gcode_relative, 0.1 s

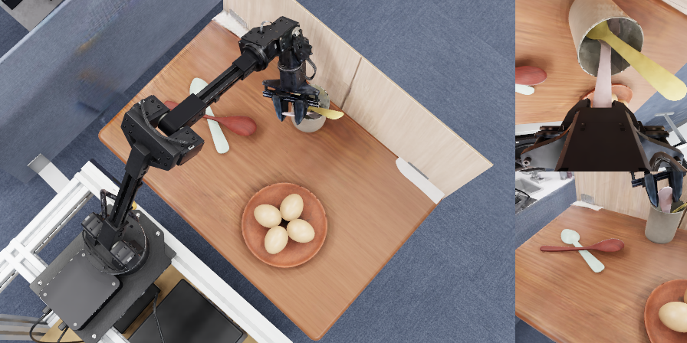R 360 -74 120, -39 -43 -81, 38 -88 29, 22. Camera 51 -298 1210, 17 18 -97, 67 -74 -2

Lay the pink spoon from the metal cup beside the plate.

G91 G1 X-0.1 Y0.3 Z1.0 A0.0 B0.3 C0.1 S0.5
